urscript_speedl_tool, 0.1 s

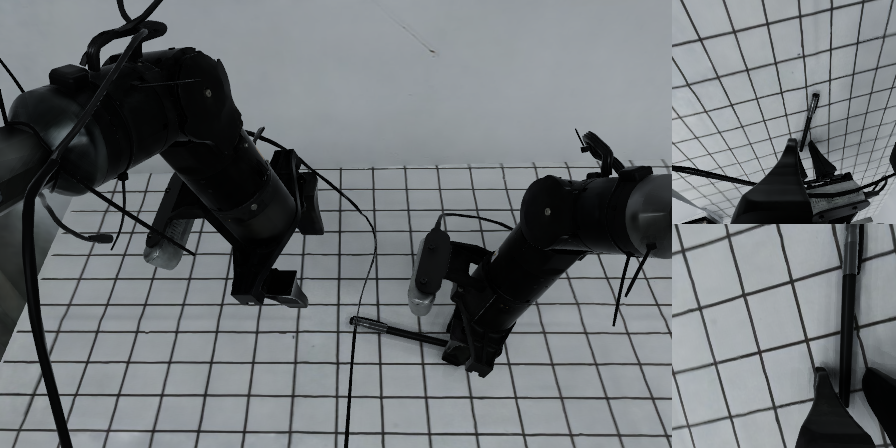R 117 556 315, -29 96 1, 28 7 96, 29. L -45 421 325, 32 94 11, 19 -18 97, 70. Camera 570, -2 75 66, 100 3 0

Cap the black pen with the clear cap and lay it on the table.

speedl(in_tool([0.012, 0.004, -0.108, -0.02, -0.05, 0.01]), a=5) # right
rq_move(126) # right
speedl(in_tool([0.000, 0.000, 0.000, 0.00, 0.00, 0.00]), a=5) # left
rq_move(75) # left
